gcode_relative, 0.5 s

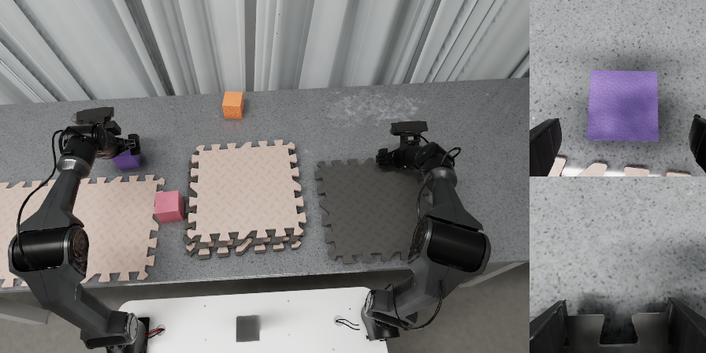R 405 -428 29, 59 -1 -81, -2 -100 0, 72. L 452 346 91, 53 6 -84, 10 -99 0, 99. Camera -104 -34 795, 52 -2 -85, -7 -100 -2

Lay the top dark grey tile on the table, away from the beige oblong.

T1 G91 G1 X-0.4 Y-2.8 Z-15.0 A-0.1 B-0.1 C-0.6 S62.9
T2 G91 G1 X14.8 Y2.6 Z-30.4 A0.1 B-1.5 C-1.9 S99.8
